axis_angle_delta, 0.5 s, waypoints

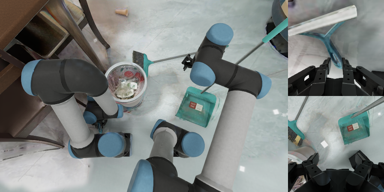R 327 -202 459, 0 1 -100, -67 -74 -1, 85. L 126 369 26, -53 8 -85, -1 -100 -9, 25. Camera -5 29 1139, 31 1 -95, 0 -100 -1

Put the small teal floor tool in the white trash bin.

right position: 0.0 0.0 0.0
left position: 0.1 -0.7 2.6; rotation: 0.17 -0.83 -0.54 3.7; gripper: 0.0
